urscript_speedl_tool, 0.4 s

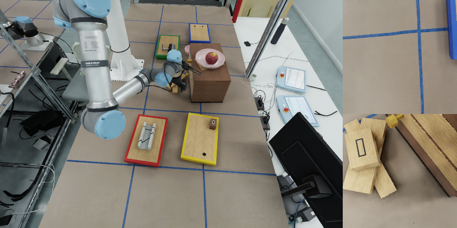R 45 873 820, 7 98 18, 83 4 -55, 88. L 147 774 1955, -4 99 10, -13 10 -99, 88. Camera 1006, 1 82 57, 100 -1 0

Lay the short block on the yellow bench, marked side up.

speedl(in_tool([-0.003, 0.003, 0.000, 0.00, 0.00, 0.01]), a=5) # right
rq_move(0) # right
speedl(in_tool([0.000, 0.000, 0.000, 0.00, 0.00, 0.00]), a=5) # left
rq_move(1) # left
